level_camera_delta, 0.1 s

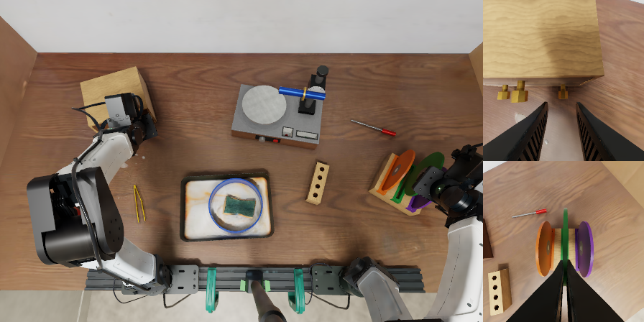R 460 619 169, 31 82 48, 84 1 -55, 5. L -311 723 369, -19 81 55, 94 0 34, 39. Camera 786, 0 94 34, 100 0 0

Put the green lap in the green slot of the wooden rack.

R498501499500500500495 L501500499500500500499
